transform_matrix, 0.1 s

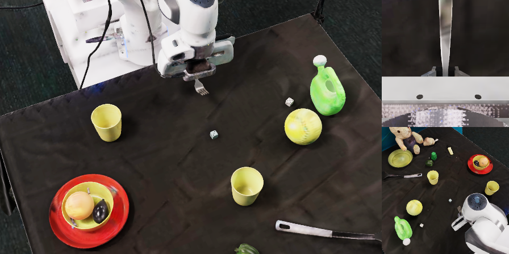R 301 33 72, -1 -5 -100, 7 100 -5, 9. Camera 1083 -324 1126, -50 22 -84, 40 91 0
matrix: -0.998 0.065 -0.005 0.301 0.065 0.996 -0.053 0.033 0.002 -0.053 -0.999 0.072; gripper: 0.009

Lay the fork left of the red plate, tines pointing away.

matrix: -0.998 0.059 -0.007 0.335 0.059 0.995 -0.076 0.001 0.003 -0.076 -0.997 0.068; gripper: 0.003
